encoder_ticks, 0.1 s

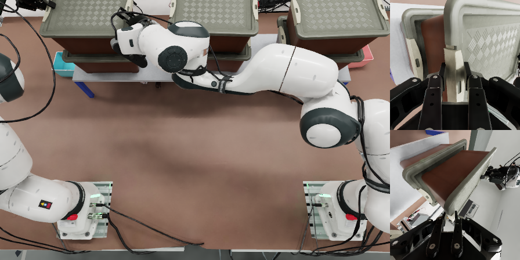R joints 44 56 31 -46 -86 144 -51, 569 266 426, 77 50 -40, 3 60 80, 26. L joints -16 27 49 -79 -58 74 30, 624 546 424, -1 -69 -72, -3 -72 69, 27. Camera -43 32 1036, 32 2 -95, 0 -100 -3
2545,2680,2406,1519,1069,3685,1470,26,1863,2354,2604,1147,1388,2891,2389,27

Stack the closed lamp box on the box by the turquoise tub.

2541,2663,2392,1487,1048,3702,1507,56,1817,2324,2624,1109,1431,2927,2372,56
